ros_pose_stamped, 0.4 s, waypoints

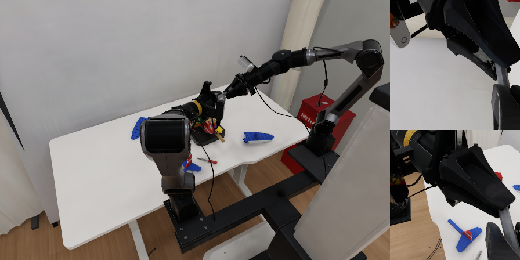R 210 11 343, 16 88 -45, 96 -24 -13, 19. L 217 51 344, 41 -90 -13, -11 10 -99, 9. Camera -392 449 840, 66 -33 -68, -45 -89 0
right_pose: {position: {x: 0.2098, y: 0.0107, z: 0.3429}, orientation: {x: -0.691, y: -0.499, z: -0.377, w: 0.363}}
right_gripper: {position: 0.0186}
left_pose: {position: {x: 0.2172, y: 0.0508, z: 0.3441}, orientation: {x: -0.182, y: 0.731, z: -0.647, w: 0.119}}
left_gripper: {position: 0.0086}

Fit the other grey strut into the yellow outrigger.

right_pose: {position: {x: 0.2131, y: 0.0110, z: 0.3449}, orientation: {x: -0.693, y: -0.491, z: -0.382, w: 0.365}}
right_gripper: {position: 0.0111}
left_pose: {position: {x: 0.2172, y: 0.0508, z: 0.3442}, orientation: {x: -0.182, y: 0.731, z: -0.647, w: 0.120}}
left_gripper: {position: 0.0000}
